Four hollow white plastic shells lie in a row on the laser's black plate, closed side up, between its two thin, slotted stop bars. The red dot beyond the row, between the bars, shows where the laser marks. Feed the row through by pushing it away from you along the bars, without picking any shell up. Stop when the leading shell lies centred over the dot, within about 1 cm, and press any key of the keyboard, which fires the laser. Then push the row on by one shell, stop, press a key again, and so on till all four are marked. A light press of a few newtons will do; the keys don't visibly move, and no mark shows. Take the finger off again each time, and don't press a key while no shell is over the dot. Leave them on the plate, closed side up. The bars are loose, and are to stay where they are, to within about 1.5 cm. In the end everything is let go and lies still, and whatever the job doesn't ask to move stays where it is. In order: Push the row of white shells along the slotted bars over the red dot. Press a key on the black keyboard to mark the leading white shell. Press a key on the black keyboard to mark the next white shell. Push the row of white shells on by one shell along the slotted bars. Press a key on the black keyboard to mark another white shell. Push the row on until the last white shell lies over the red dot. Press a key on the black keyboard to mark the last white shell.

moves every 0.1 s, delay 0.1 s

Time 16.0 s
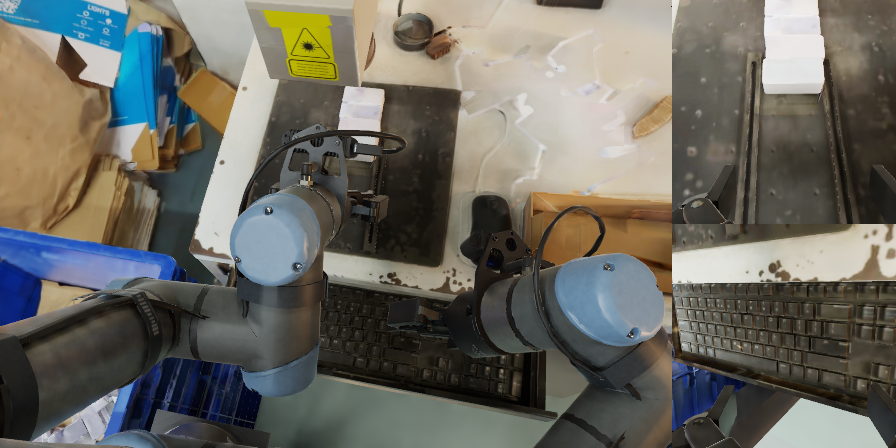C566 R507681287451587510585550484087 L483672337511582556598500480087

hold
hold
hold
hold
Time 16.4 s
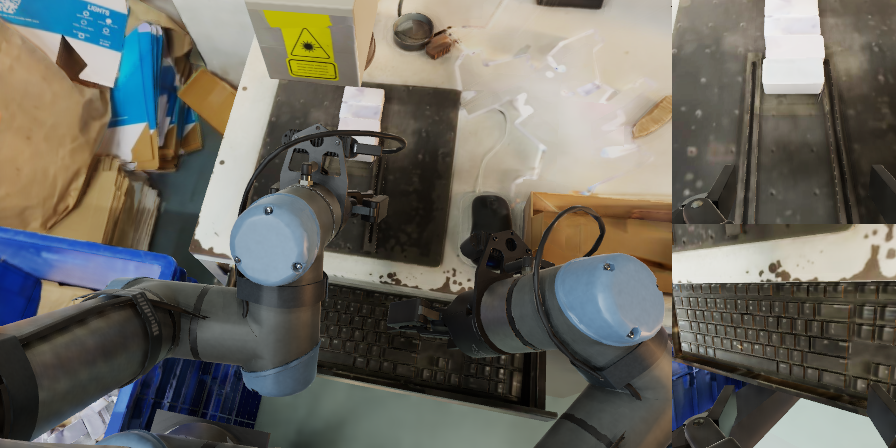C566 R507681287451587510585550484087 L483672337511582556598500480087

done
